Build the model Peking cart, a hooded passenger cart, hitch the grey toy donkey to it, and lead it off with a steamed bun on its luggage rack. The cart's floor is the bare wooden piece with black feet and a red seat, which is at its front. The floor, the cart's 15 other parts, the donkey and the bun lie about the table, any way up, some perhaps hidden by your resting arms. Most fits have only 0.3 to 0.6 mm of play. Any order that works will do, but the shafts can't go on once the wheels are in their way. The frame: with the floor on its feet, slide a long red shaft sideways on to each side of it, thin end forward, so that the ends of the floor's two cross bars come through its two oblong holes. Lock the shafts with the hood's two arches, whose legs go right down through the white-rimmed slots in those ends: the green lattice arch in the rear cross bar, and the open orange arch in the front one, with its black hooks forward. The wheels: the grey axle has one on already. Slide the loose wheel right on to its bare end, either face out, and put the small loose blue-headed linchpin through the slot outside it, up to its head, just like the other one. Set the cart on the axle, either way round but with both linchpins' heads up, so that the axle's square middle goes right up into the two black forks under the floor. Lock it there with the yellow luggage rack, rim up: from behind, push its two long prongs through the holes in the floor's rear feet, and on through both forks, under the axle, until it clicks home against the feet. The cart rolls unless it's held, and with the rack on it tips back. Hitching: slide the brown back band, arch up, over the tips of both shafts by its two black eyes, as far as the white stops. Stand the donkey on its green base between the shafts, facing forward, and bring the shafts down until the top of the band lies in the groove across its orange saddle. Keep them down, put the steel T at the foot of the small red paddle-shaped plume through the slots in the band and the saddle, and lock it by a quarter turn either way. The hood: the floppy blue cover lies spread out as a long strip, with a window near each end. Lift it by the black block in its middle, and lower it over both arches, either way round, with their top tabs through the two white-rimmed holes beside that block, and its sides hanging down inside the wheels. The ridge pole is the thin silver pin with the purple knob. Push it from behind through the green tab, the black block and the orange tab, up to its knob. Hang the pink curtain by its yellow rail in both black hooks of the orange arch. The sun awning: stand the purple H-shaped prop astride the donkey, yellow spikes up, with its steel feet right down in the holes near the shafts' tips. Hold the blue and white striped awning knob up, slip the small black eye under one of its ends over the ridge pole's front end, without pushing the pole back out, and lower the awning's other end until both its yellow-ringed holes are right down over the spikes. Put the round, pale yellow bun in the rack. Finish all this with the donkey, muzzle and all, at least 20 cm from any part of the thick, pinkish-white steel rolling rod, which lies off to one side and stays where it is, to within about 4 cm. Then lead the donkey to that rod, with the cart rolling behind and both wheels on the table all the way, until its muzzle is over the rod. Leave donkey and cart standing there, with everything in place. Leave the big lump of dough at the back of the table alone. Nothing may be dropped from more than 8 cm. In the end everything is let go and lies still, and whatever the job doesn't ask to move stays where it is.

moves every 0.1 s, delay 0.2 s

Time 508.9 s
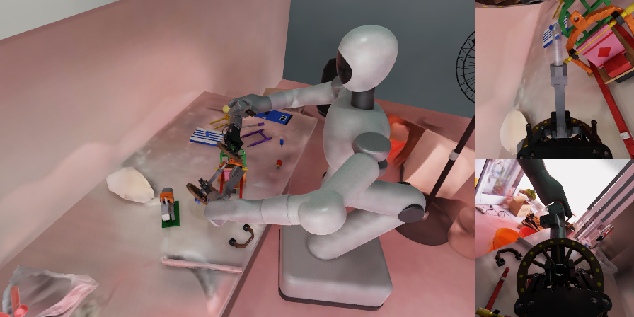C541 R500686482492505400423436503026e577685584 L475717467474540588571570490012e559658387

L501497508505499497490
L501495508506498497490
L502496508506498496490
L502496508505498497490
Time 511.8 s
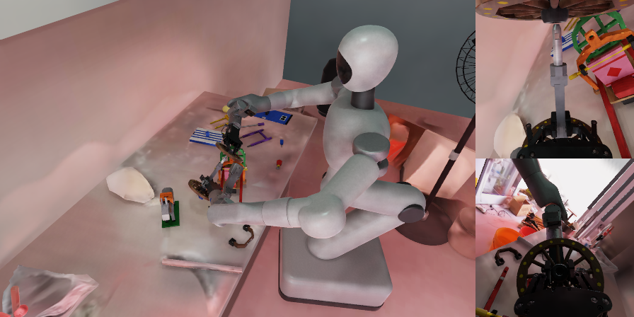C541 R499686482492506400423436503026e576685583 L476715471473531591576565500012e559661386

R495507495
R494508495
R494508495
R495508495
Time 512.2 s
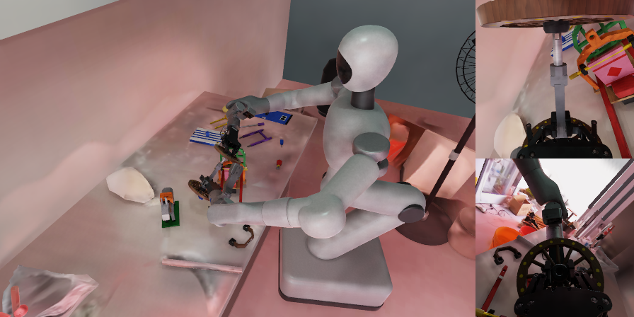C541 R497689481492506400423436503026e575685581 L476715471473531591576565500012e559661386

R495508495
R494509495 L502499502
R494510495 L503498503
R496508496 L502499503
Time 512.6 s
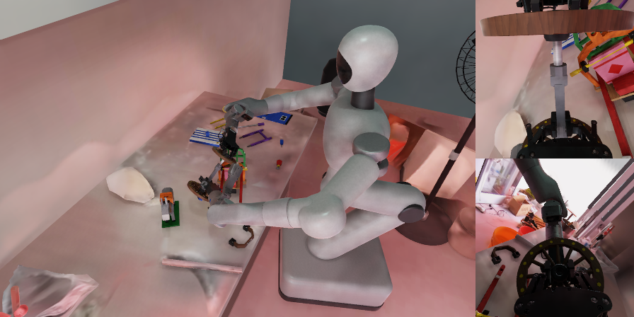C541 R495691479492505400423436503026e573686578 L475715470472532591576564501012e559661386

R496505497
R496505496
R496505496
R498503497 L499500498
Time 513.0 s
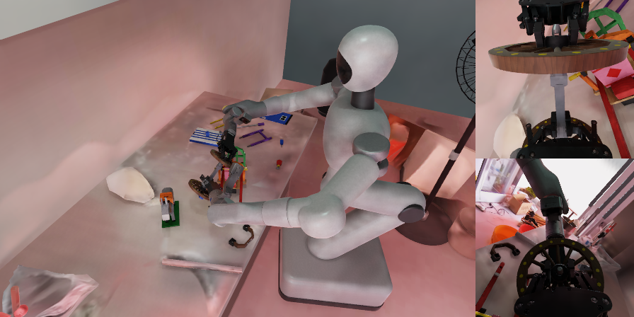C541 R493693478492506401423436502026e572686576 L476715471473531591576565500012e559661387

R499502498
hold
hold
hold
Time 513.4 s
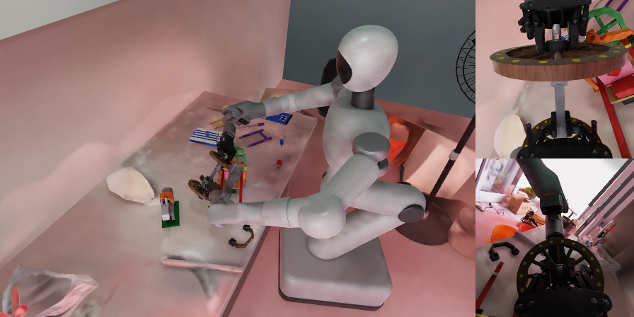C541 R493694477492506400423436503026e572686575 L476715471473532591576565500012e559661386

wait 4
R500501500500500500514
R500501500500500500509
R500500500500500500507
hold
hold
hold
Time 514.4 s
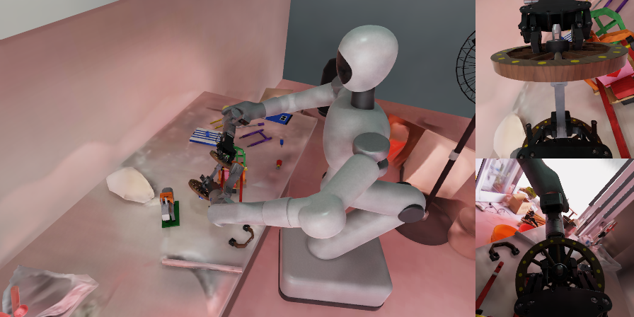C541 R493694477492506400423436502034e572686575 L476715471473531591576565500012e559661386

R500499503
R501499505
R501499508
R501499510
R501499512
R501499513
R501498511
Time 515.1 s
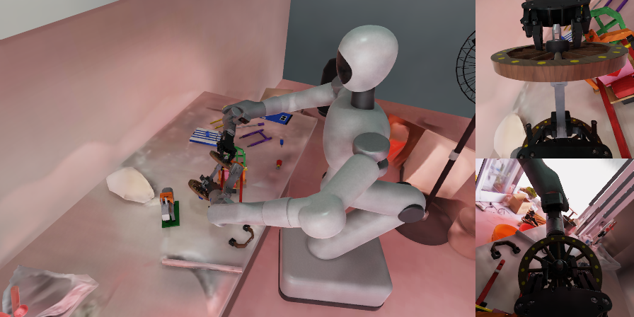C541 R493694481492506400423436502034e572686576 L476715471473531591576565500012e559661386

R501498509
R501499507
R500499507
R500499508
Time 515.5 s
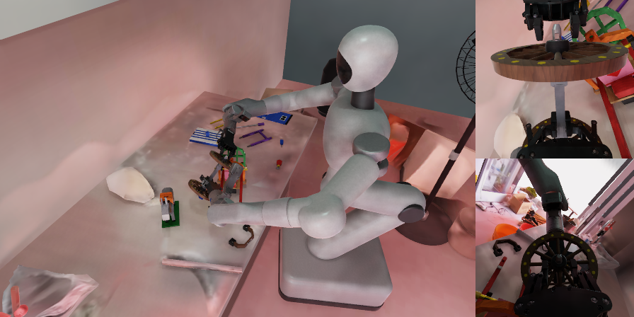C541 R493694484492506400423436502034e573685578 L476715471473531591576565500012e559661386

R500499509
R500499507
R500500504
R501499502
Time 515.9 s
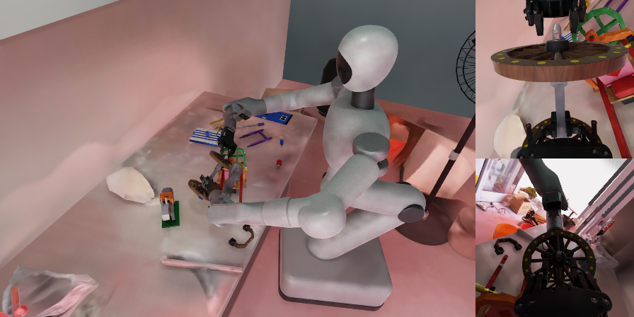C541 R493694487492506401423436502034e574685579 L476715471473531591576565500012e559661386

hold
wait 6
R508506511504502498500
R517511522509504495500
R522515528511504494500
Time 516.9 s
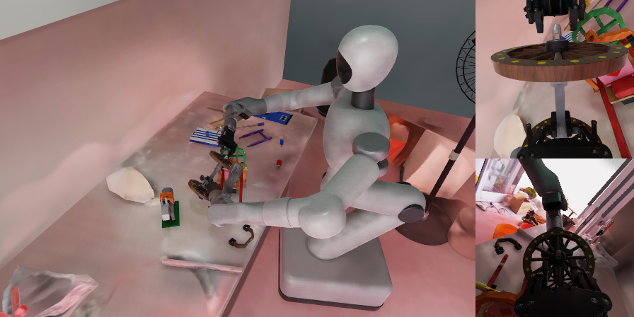C541 R495694488491508401422437502034e577685583 L476715471473531591576565500012e559661386

R523515526510504495500
R523515526510504495500
R523515527510504495500
R523515527511504495500
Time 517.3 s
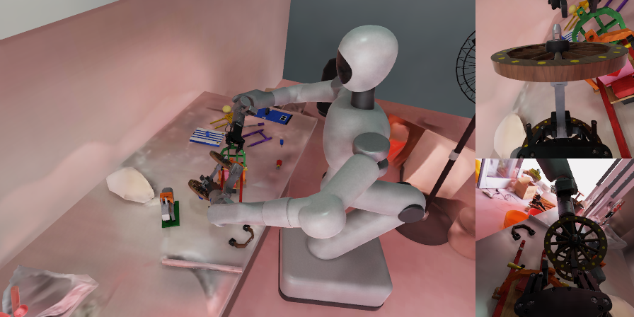C541 R503700500486523404417444499034e586682594 L476715471473531591576565500012e559661386

R523515527511504494500
R522514526510504494500e526491518
R522515527510504494500e526491516
R522514527510504495500
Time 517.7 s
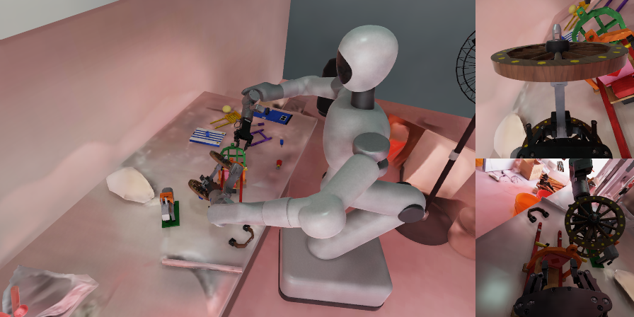C541 R512705511483539409413452496034e597676604 L476715471473531591576565500012e559661386

R522513527511505495500
R522513527511505495500
R522513527510504495500
R522514527510504494500
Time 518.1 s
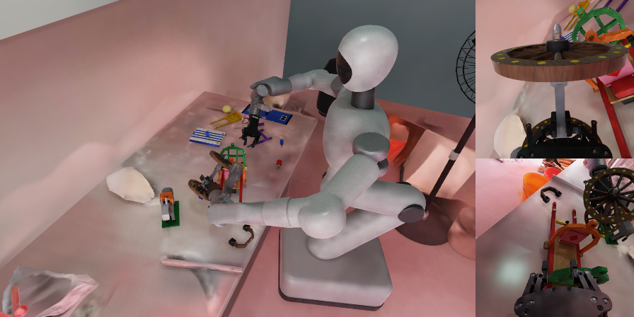C541 R521711522480553417409459496034e607671609 L476715471473531591576565500012e559661386

R523515527510504494500
R523515527511504494500
R523515528511504494500
R523513527510504495500
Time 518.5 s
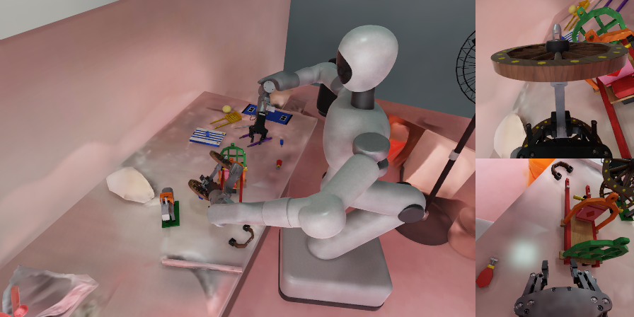C541 R530716533481566427405468496034e616664613 L476715471473531591576565500012e559661386

R523514528510505494500
R522515527510505494500
R522514527511504494500
R523514527511504494500
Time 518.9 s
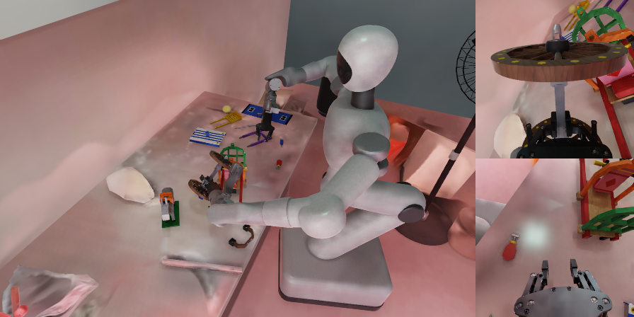C541 R539722544482577439403476499034e624657615 L476715471473531591576565500012e559661386

R523514527510504494500
R524514527510504494500
R523514527510504494500
R523514527510504494500
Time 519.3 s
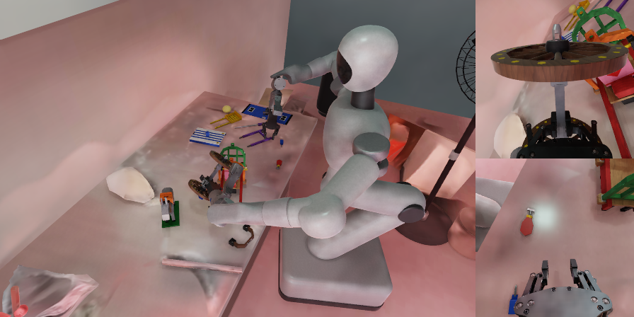C541 R548727555486587452401484501034e630651615 L476715471473531591576565500012e559661386

R523514527510505494500
R523514527510505494500
R521512525510504495500
R514508515506502496500
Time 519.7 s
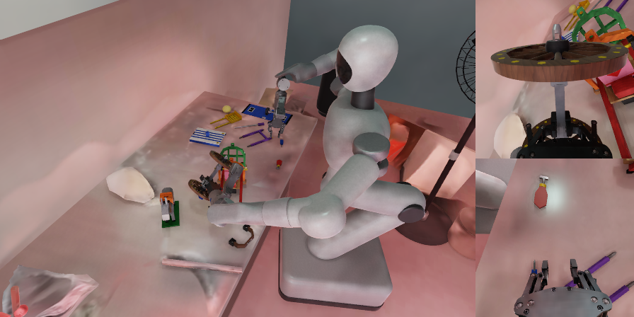C541 R557732566490594466401492506034e635646614 L476715471473531591576565500012e559661386

R512507512504502497500
R512507513505502497500
R512507513505502497500
R509506510504501498500
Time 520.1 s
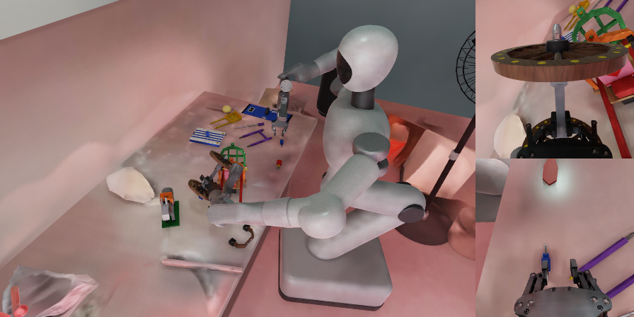C541 R562735573494596474401496509034e638643614 L476715471473531591576565500012e559661386

R507505509503501498500e500492499
R506504506502501498500e499492499
R506504506502501498500
R505503506502501499500
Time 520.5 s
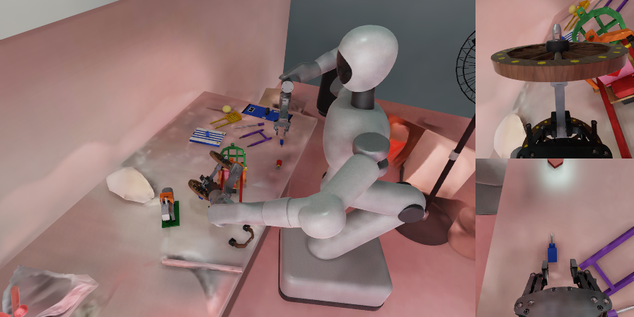C541 R565737576496598479401498511034e638641613 L476715471473531591576565500012e559661386

R503502506502501500500
R504503505502501499500
R504503504
R502502502
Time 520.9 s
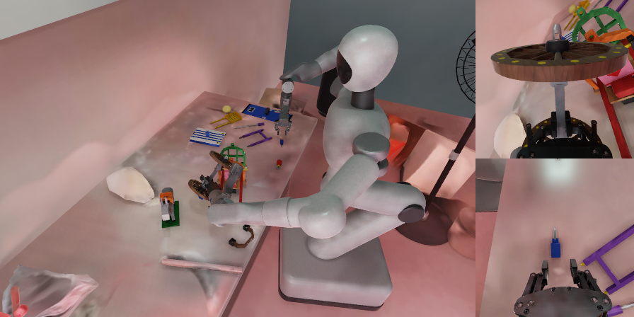C541 R567738578497598481401499512034e639640613 L476715471473531591576565500012e559661386

hold
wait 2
R501510499
R500518497
R501515496
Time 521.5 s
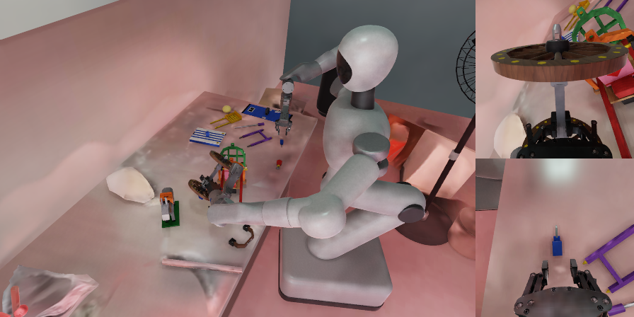C541 R567739579497598482401499512034e638640613 L476715471473531591576565500012e559661386

R501512497
R500512498
R500512498
R500510498
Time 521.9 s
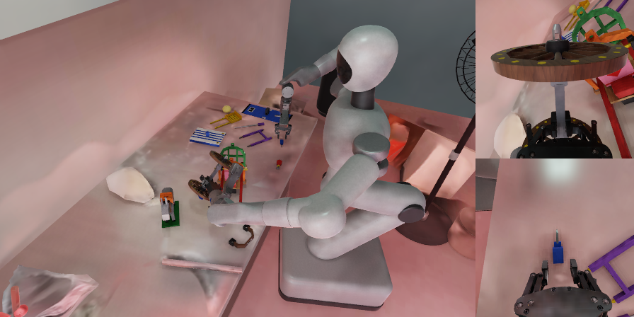C541 R567745577497598482401500512034e636643614 L476715471473531591576565500012e559661386

R500506499
R500505499
R500506500
R500506500
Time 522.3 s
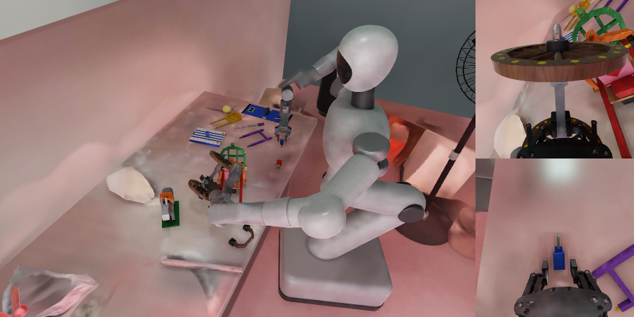C541 R567748577497598482401500512034e635645614 L476715471473531591576565500012e559661386

R500506499
R500506499
R500505499
R500502500
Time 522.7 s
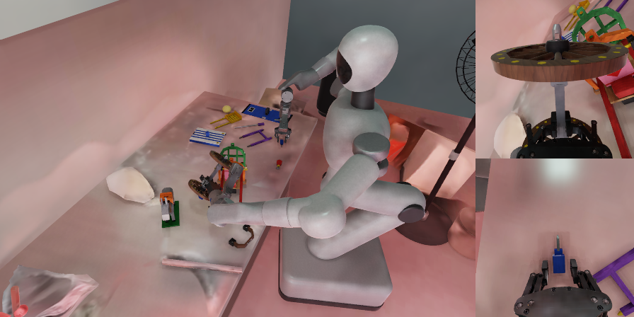C541 R567750577497598482401500512034e635646614 L476715471473531591576565500012e559661386

hold
R500500500501500500466
R500500500501500500466
R500500499500500500478
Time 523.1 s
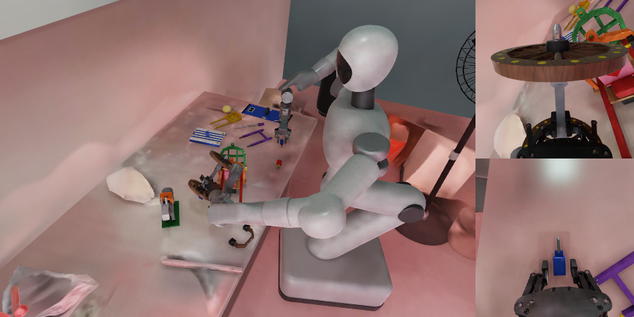C541 R567751577498598482401500512022e634646615 L476715471473531591576565500012e559661386

R499500499500500500484
R499500499500500500484
R499500500500500500484
hold
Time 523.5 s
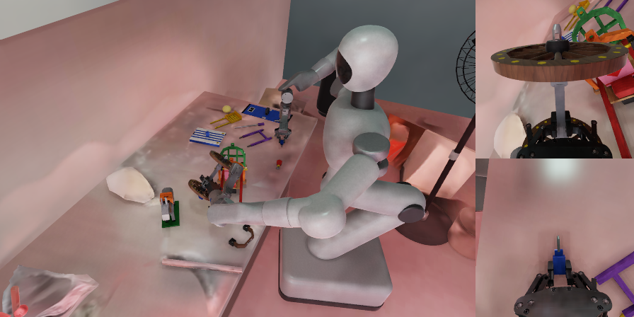C541 R567751577498598482401500512017e634646614 L476715471473531591576565500012e559661387

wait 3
R494484494499494504490 L485488495497501502490
R488468487499488507490 L471475491495501504490
R485471486500486508490 L465466492495501506490
R486482487500487508490 L469470495495501505490
R489488488500489507490 L475476496495501504490
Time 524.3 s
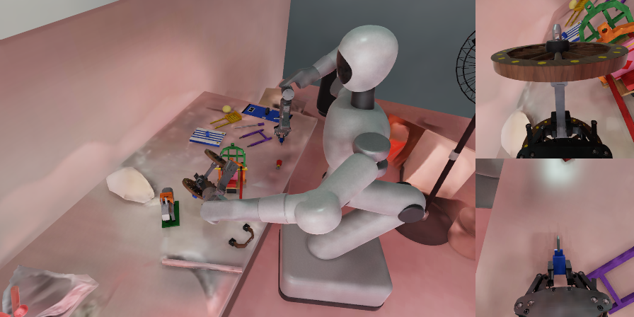C541 R564743573493598481400493499017e635644614 L467708468473536590574567495012e556659391

R489488487500489507490 L476474500494502506490
R488488486500488507490 L476473504492502507490
R489490488500489506490 L479474506492502506490
R487488486500487507490 L485476513490502507490
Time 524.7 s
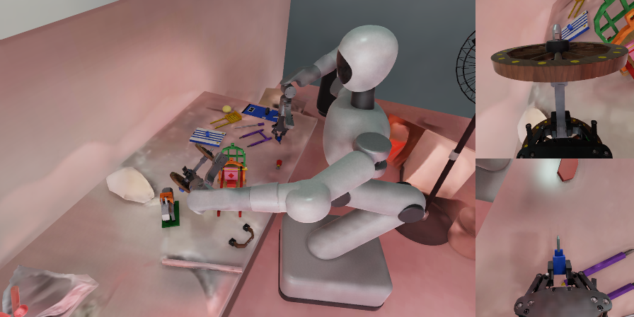C541 R559738568487597480403484482017e635645614 L458699468473542587569571487012e551655398

R485485483500485509490 L488477522488502509490
R485485482501485510490 L500483532488503509490e499484503
R486486484501486509490 L510492535489503507490e503487496
R489489487501489506490 L512494528494503505490
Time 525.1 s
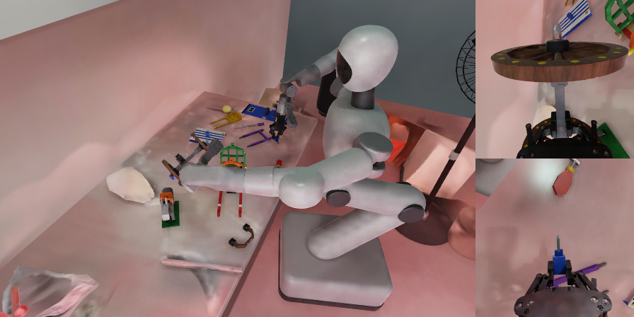C541 R554734563481596478411474464017e634647615 L453692476469553579561575473012e548649403

R489489488501490506490 L515498525495502504490
R489488486501488508490 L519506525494501504490
R490489487501489507490 L520507525494502503490
R488488485502488508490 L511503513497502502490
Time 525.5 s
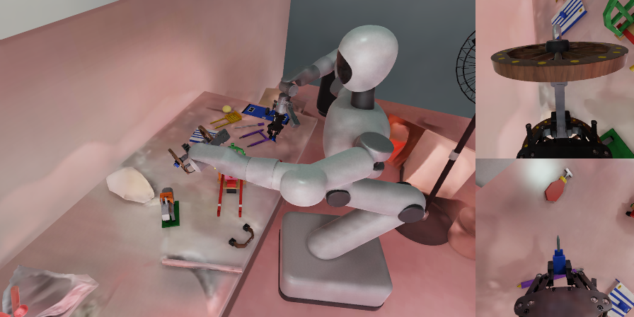C541 R549729558475594476421466449017e632649615 L459692487467558575555576465012e549645402

R485485483503486510490 L503500503
R484484480503484511490
R484484481503484511490
R484484481504484510490
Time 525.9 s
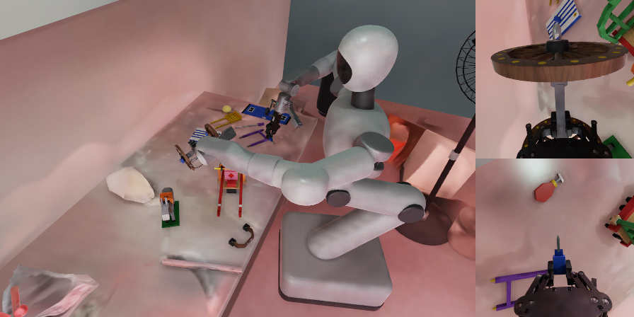C541 R544725552468591474437460434017e629652615 L462693491468559574553576463012e549644401

R484483480504484511490
R484483479504485511490
R484483481505485511490
R484483480505485511490
